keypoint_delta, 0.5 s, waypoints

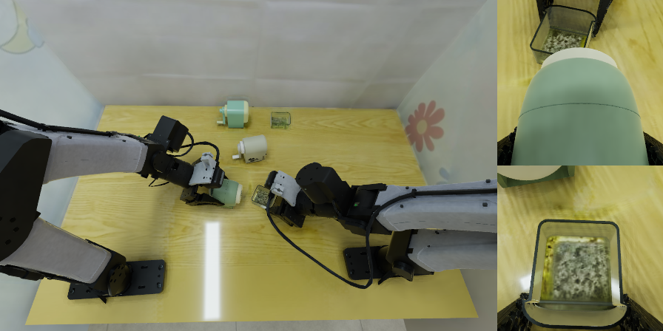R 83 591 204, -61 74 29, 40 -3 92, 55. L -51 566 219, 80 59 -15, -18 -1 -98, 62. Camera 609, 2 89 46, 100 -3 0

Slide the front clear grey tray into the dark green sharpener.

R487507502495492487477496481 L500502500501499507499501493
